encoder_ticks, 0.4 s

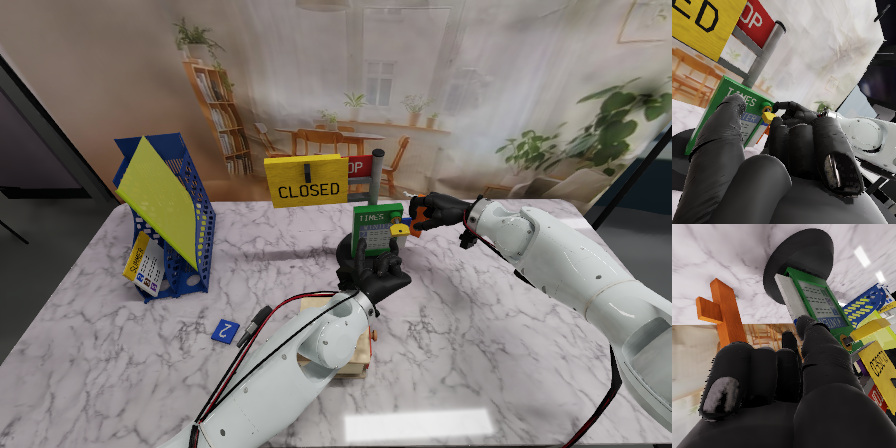R joints -40 -49 29 -53 -12 -31 4, 607 -212 160, -3 87 -49, -100 -4 -2, 20, tips 20 -123 195, 20 -153 194, -3 -121 122, 12 -123 89, 27 -118 103. L joints 80 -84 -44 -90 -136 -9 9, 495 -108 221, 99 7 15, 8 -99 -11, 52, tips -27 102 221, -27 164 204, -22 118 121, -8 119 114, 8 117 107. Camera 90 -12 704, 68 0 -73, 0 -100 0
1587,1493,2379,1449,1915,1696,2089,20,20,-123,195,20,-153,194,-3,-121,122,12,-123,89,27,-118,103,2955,1089,1551,1026,506,1945,2150,52,-27,102,221,-27,164,204,-22,118,121,-8,119,114,8,117,107

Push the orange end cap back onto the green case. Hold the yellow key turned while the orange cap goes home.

1575,1539,2390,1392,1942,1796,2112,24,21,-123,195,21,-153,193,-3,-121,122,12,-123,89,27,-118,103,2937,956,1567,1193,527,1955,2040,56,-27,103,221,-27,164,204,-22,118,121,-8,119,114,8,117,107
